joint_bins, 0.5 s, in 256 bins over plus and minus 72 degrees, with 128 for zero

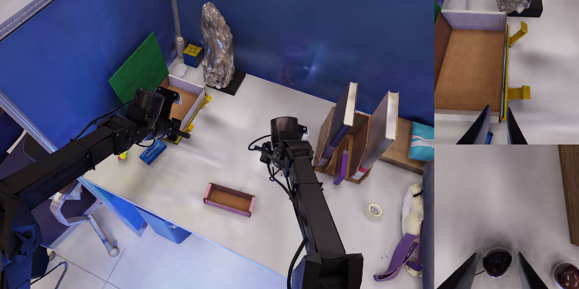R joints 15 148 134 -50 14 25, 586 -171 19, 46 -10 -88, -20 -98 1, 46. L joints -12 128 107 -23 -5 -2, 586 163 88, 68 -12 -72, -17 -99 0, 21. Camera 166 -77 747, 50 13 -86, 24 -97 0

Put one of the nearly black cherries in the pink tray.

128 128 128 128 128 128 130 128 128 128 128 128 128 65
